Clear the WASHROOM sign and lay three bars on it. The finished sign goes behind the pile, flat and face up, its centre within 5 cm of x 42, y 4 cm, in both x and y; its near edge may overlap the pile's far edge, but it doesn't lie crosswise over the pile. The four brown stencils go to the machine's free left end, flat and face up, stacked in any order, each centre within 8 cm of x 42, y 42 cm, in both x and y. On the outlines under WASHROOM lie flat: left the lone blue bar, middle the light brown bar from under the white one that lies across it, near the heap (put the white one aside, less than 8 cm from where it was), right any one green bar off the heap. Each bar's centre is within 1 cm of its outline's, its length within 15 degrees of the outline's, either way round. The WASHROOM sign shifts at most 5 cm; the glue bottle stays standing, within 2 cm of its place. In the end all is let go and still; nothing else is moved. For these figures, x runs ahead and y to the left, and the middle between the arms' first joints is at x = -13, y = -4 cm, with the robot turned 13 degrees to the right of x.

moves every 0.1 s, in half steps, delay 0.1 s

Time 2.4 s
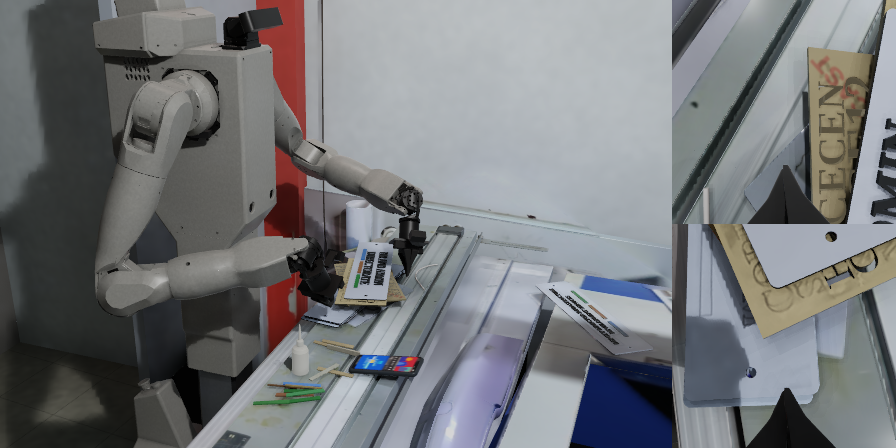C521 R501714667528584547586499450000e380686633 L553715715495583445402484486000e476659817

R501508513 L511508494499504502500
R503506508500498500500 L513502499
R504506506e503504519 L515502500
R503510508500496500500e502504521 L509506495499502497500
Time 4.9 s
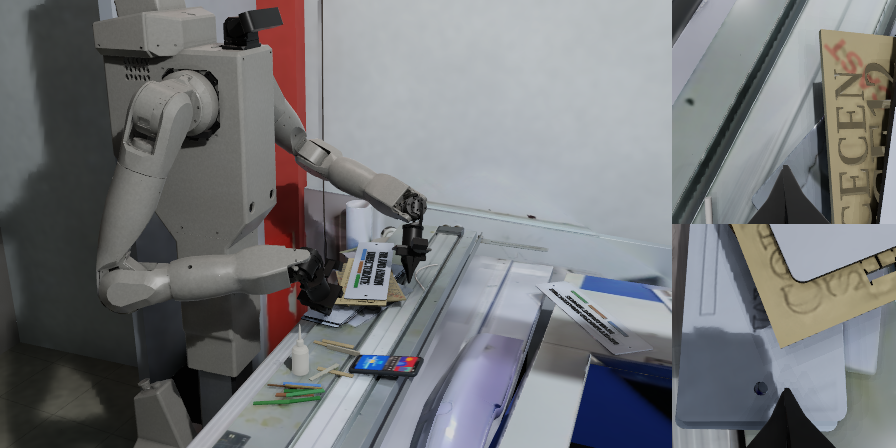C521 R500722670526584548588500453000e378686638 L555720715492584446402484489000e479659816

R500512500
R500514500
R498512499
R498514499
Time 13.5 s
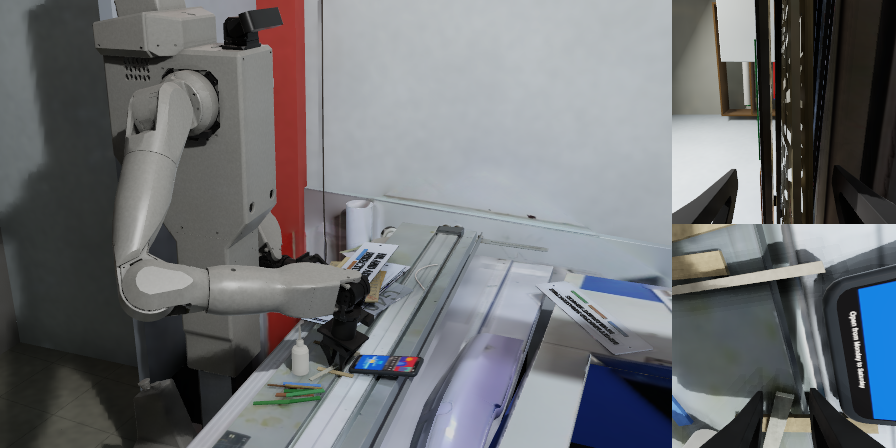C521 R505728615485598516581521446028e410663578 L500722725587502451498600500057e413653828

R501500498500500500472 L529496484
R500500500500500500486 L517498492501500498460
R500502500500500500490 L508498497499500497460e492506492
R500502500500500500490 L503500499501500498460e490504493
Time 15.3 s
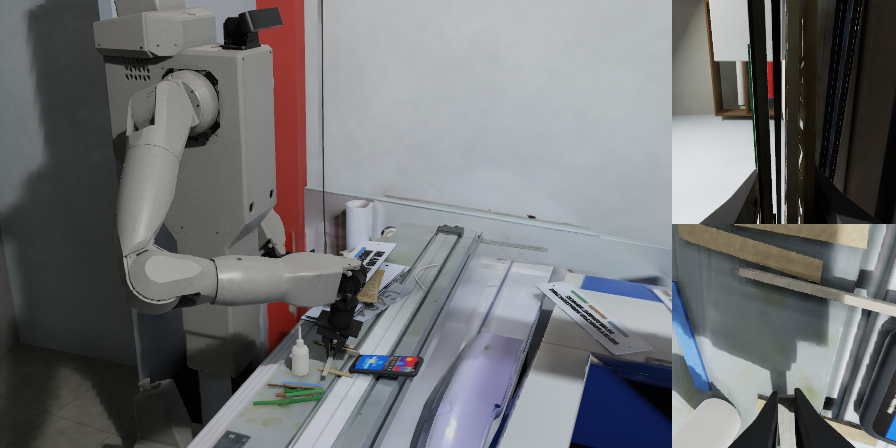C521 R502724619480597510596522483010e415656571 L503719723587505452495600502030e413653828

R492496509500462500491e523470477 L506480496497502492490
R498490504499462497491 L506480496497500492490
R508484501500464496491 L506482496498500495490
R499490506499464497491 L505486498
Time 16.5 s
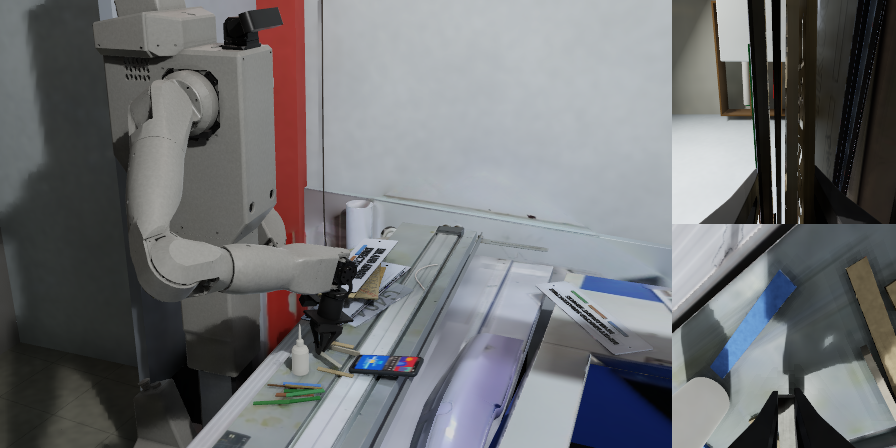C521 R494725626477597492578523558010e424647565 L504717723587502451498600501030e414653828

R510486502498464495491
R499496506499464497491
R488502512500466500491
R492514509500478500491e516486494
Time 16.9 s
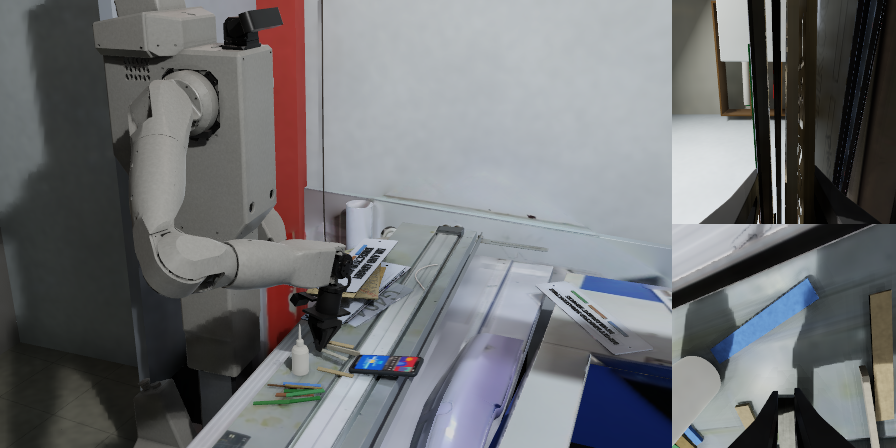C521 R494724627482597486561522576010e426644564 L504717723587502451498600501030e414653828

R500520504500486500491e519488495
R511512496499494497491
R515508496
R506506501
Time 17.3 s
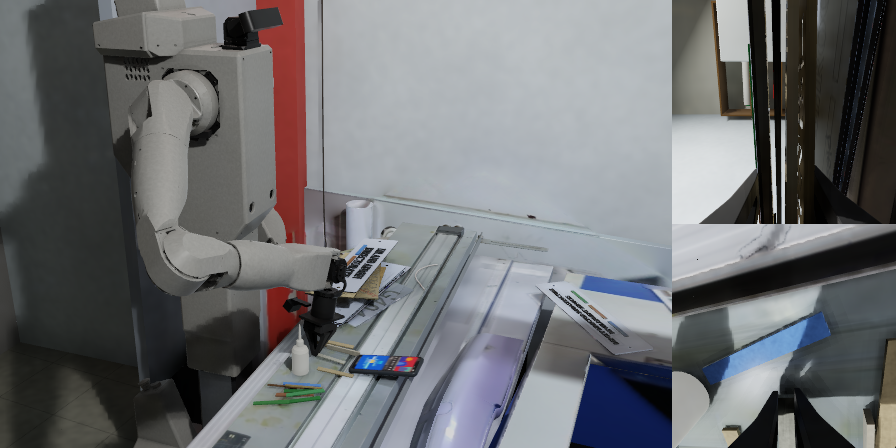C521 R492728628483597485554522581010e428643563 L504717723587502451498600501030e414653828

R504502502
R504498502500500500515
R502500501500500500515
R502500501500500500513
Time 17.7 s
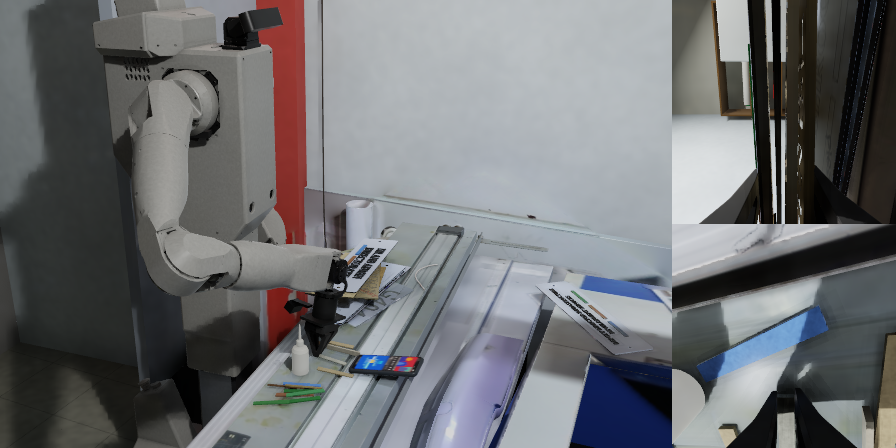C521 R493728628483597485554522581016e428643563 L504717723587502451498600501030e414653828

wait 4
R502496501
R502492501
R503482499500500500505e511480490
R503470497502498501505e515472485
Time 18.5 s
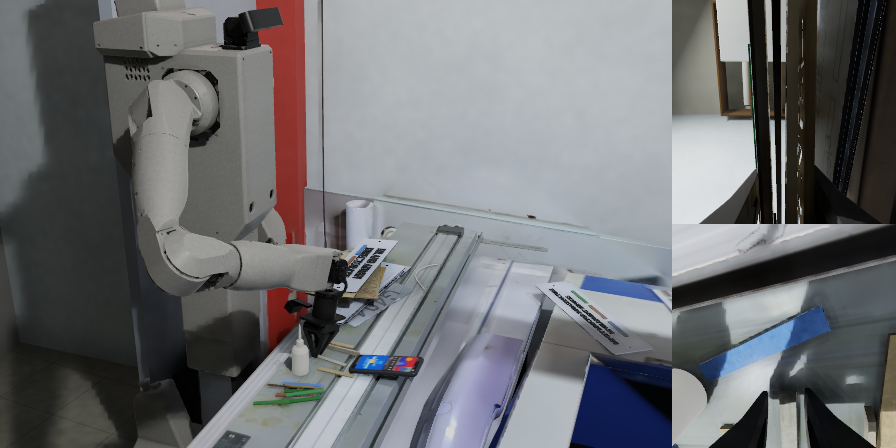C521 R493728628483597485554522581023e428643563 L504717723587502451498600501030e414653828

R518458484503498503506
R527458473506498507500
R537468460510494513500
R543482451514494517500
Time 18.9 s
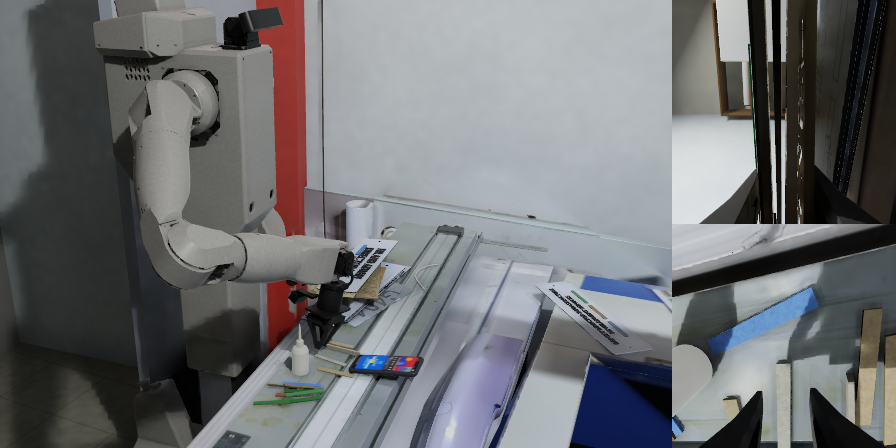C521 R496722628479597491551519584029e432638561 L504717723587502451498600501030e414653828

R540488450512494516500e528470491
R530492456511494516500e530470491
R524492460511494516500
R522492466511494514500
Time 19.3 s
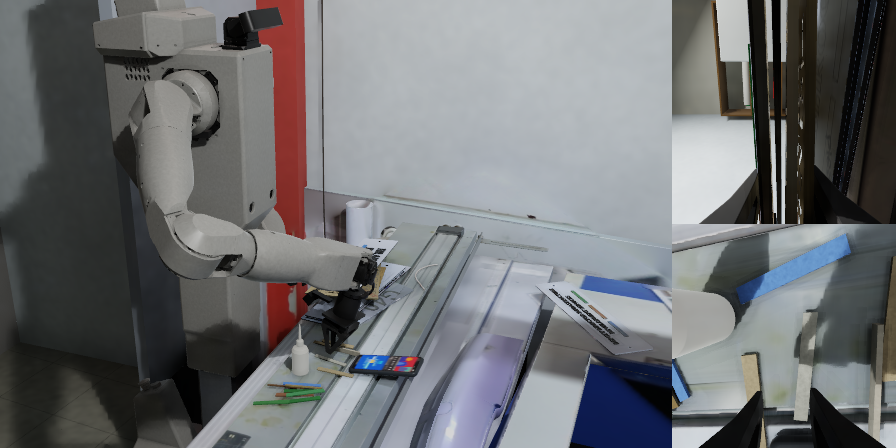C521 R503720619468595499545516588029e436634560 L504717723587502451498600501030e414653828

R511496465511494514500
R506498467511494514500
R503498477507496510500e518478495
R503500479503496508500e518478495
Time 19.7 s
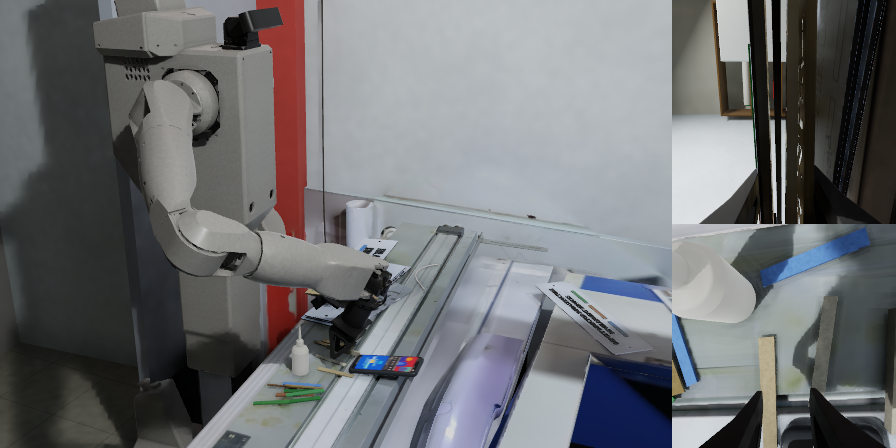C521 R504720614459591507540511591029e439632560 L504717723587502451498600501030e414653828

R504498480504496506500
R507500484506498507500
R499506482505498509500
R499508487502496505500
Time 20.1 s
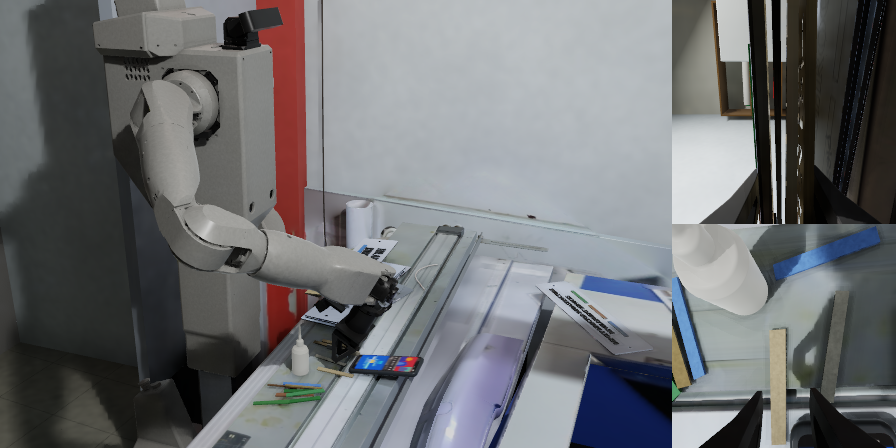C521 R505720611455588510538509592029e441630560 L504717723587502451498600501030e414653828

R498512490503496503500
R494512493
R494506493
R493504497
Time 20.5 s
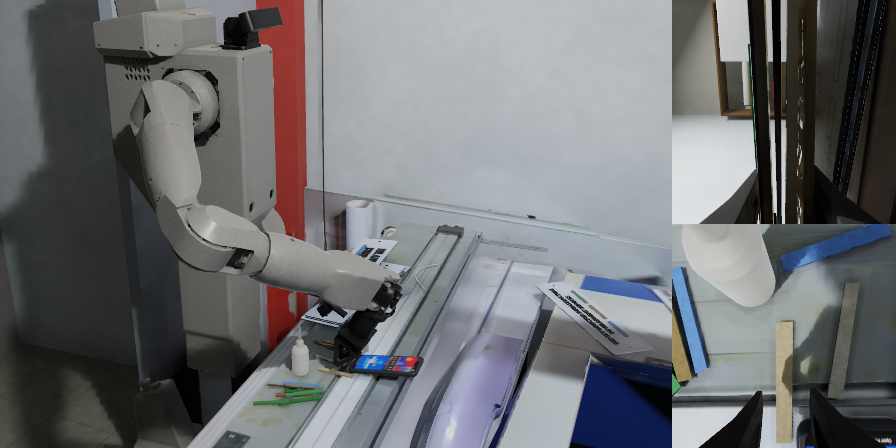C521 R506722610453588511537508593029e442630560 L504717723587502451498600501030e414653828

R495502496
R495502496
R495500496
R495500496
R496500498
R496500498
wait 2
R496510500 L509496510
R491520500499502502500 L514492522500498500490
R491526500 L528490541499494502490
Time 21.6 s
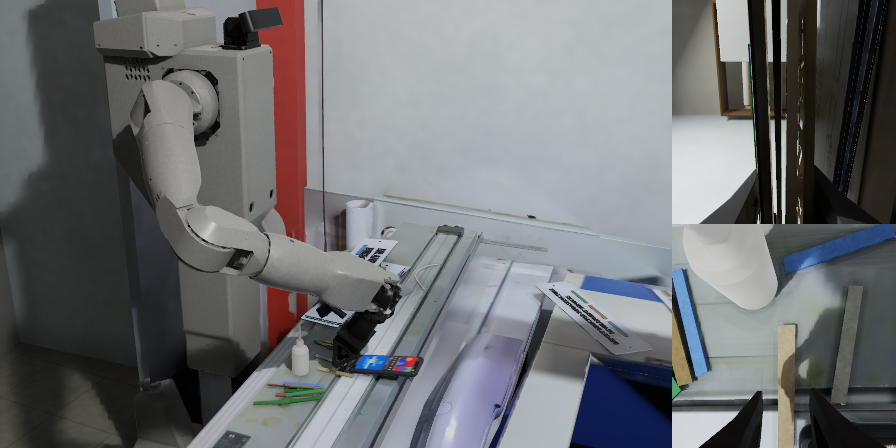C521 R505723610452587511536508593029e442631561 L504716724587502451498600500030e414653828

R496526498 L535490550501492503490
R501522503 L537492556502492505490
R505520504 L537494556501492507490
R504512502501500498471 L540496557501492507490
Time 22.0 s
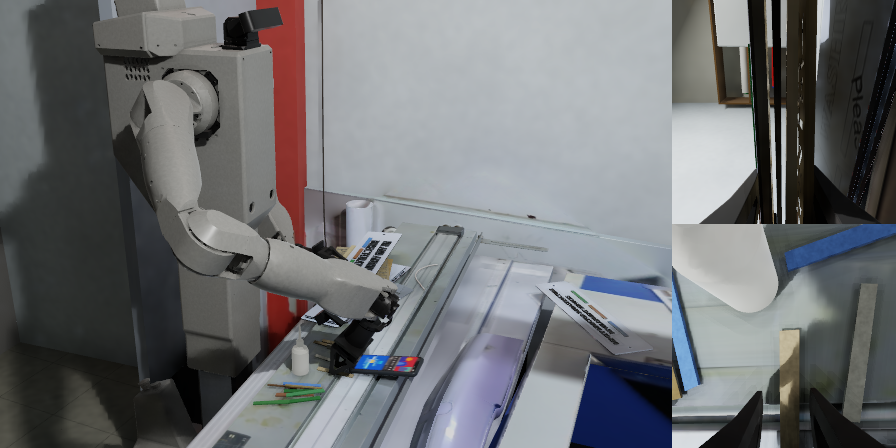C521 R504727610452587512537508592029e441633561 L511714733590504457496600500030e416649832

R502506501500500500471 L540498557499492506490
R501502503501500498484 L540498559499492506490
R500502504503500499490 L538498558501492507490
R503492503503500499490 L538498558501492507490
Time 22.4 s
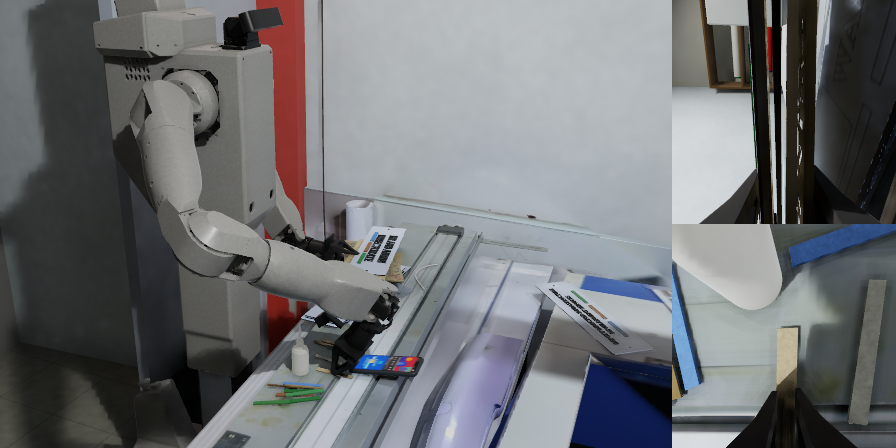C521 R504728609451587510536509593011e442633562 L520713745593507463492600500030e418645836

R503484503501502498490 L540498557501492507490
R504468506 L542498558501492507490e527474523
R503454508501504498490 L541498560502492505490e529474524
R507452518501510498490 L543496561501492503490
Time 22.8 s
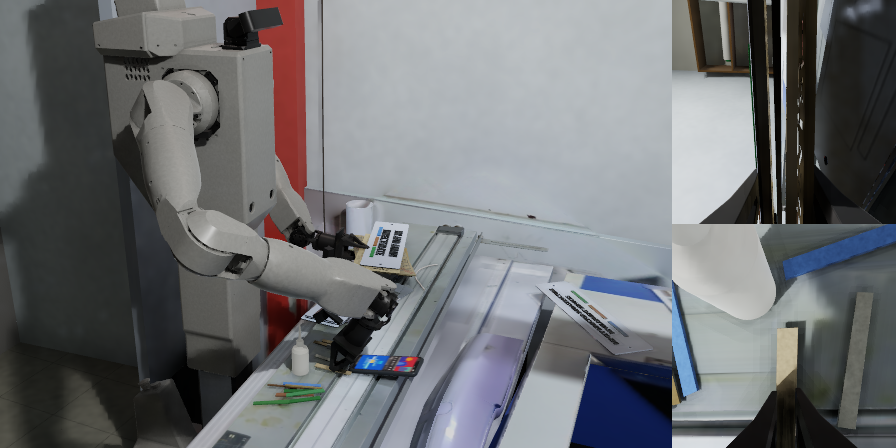C521 R503725611451586512537508593011e441632561 L527713756594512469487599499030e420641839

R509458528501516498490 L545498561501492503490
R509472550503522499490 L543502561500492504490
R507484564502528501490 L541504562500492504490
R508490571504530502490 L543504565500490504490
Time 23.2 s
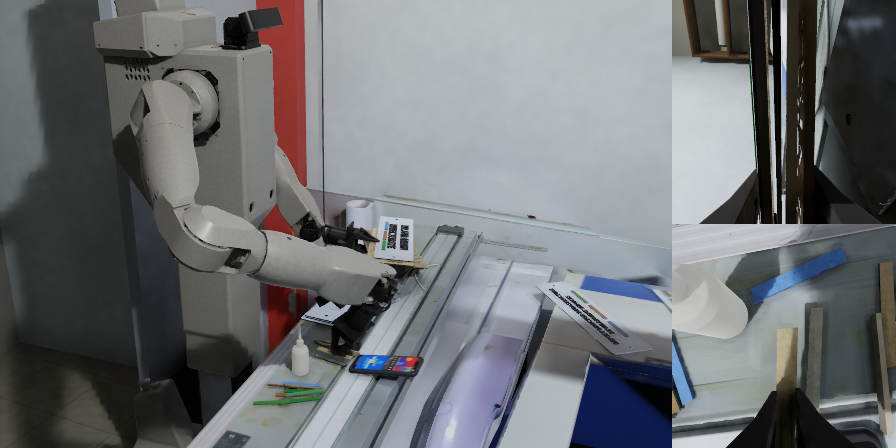C521 R504718617453586518549508587011e441631560 L536712767596513474486599498030e423637842

R506494577504528500490 L544504563500490504490
R505496579504528500490 L544504563500492504490
R505496574504530500490 L546502564501492503490e521486511
R507496573504530500490 L548500565503490503490
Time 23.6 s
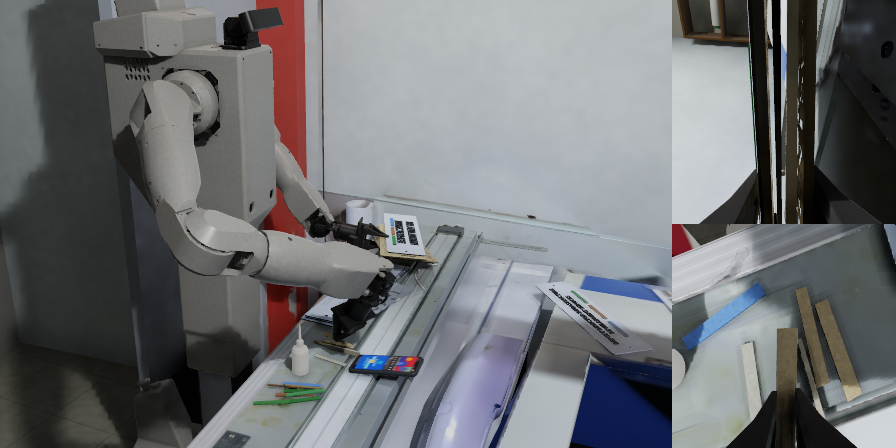C521 R505717631458586530567507574011e441633562 L543712779597515480483599496030e425636843

R505496574504528502490 L548498565501490503490
R504496576504528502490 L551494564499492502490
R505494579504530500490 L548498565501492503490
R506494577504530500490 L549504563503490503490
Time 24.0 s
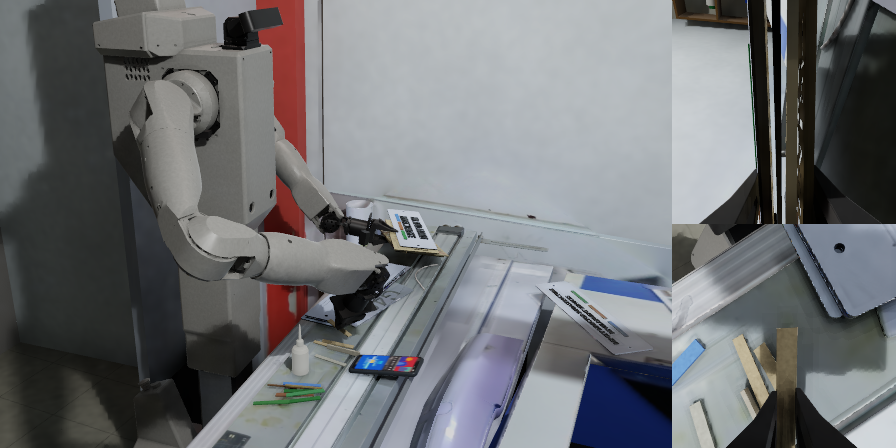C521 R506717646465585540581506558011e441637564 L551712790598517486482598495030e428634844

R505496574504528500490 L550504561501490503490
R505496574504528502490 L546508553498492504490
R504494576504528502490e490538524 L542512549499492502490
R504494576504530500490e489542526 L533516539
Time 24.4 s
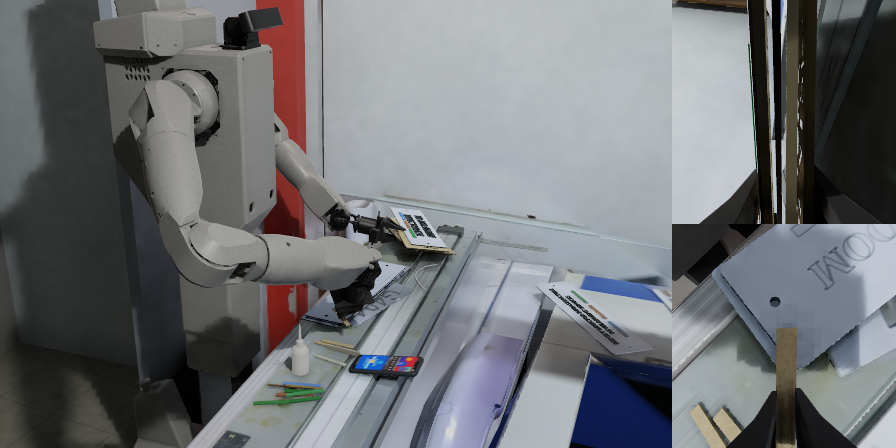C521 R508716660474584549592505539006e441641567 L558715800598520492480598494030e431635844

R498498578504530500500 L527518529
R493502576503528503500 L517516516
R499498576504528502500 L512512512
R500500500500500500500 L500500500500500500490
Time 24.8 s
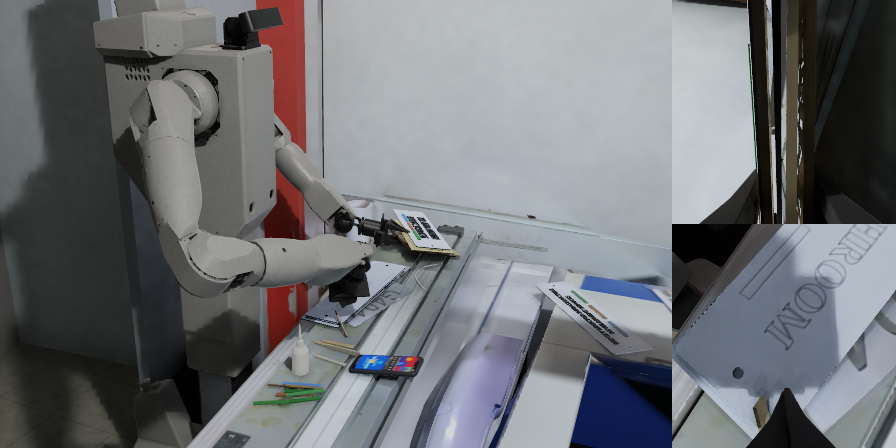C521 R508717674485583554598505518000e439648571 L562718804598519493480598494030e432638843

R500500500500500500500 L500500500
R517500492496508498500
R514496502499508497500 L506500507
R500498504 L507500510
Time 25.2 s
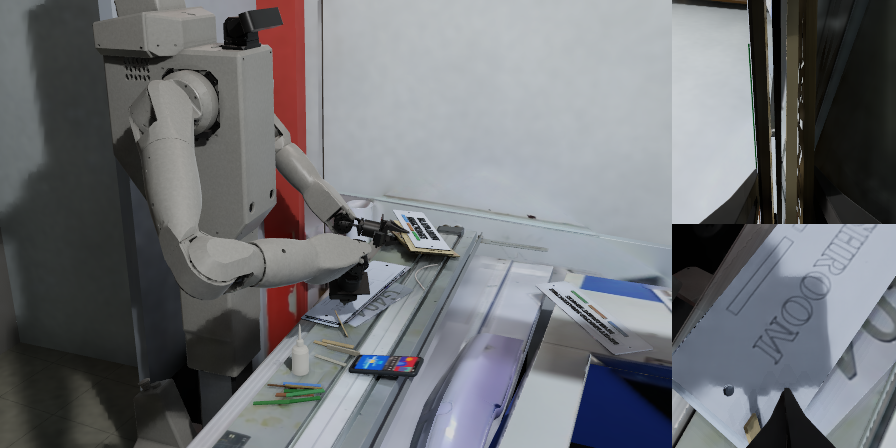C521 R509716675488583555599505515000e439649572 L561718803598519492480598495030e432638842

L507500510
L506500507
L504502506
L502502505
